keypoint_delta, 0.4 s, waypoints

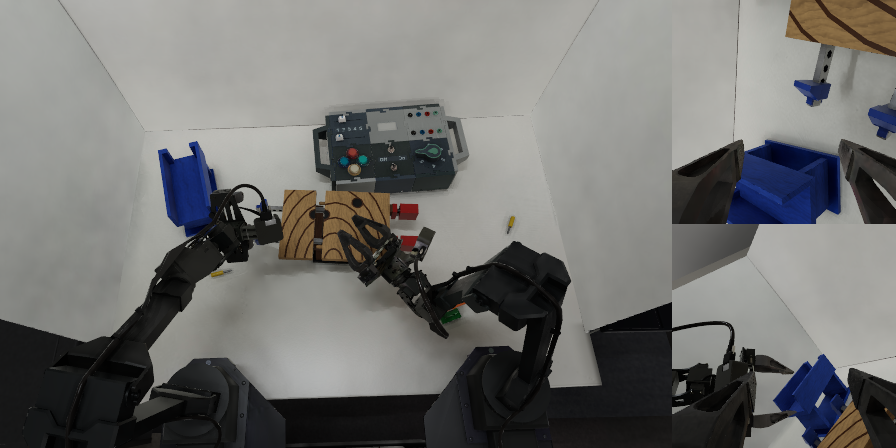R 24 767 318, -71 -28 65, 40 60 69, 66. L -207 832 384, 9 69 72, 11 71 -69, 67. Camera 1017, -1 92 39, 100 1 0

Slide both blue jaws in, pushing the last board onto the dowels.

R550503521478511465476499487 L509494516478517466488528489
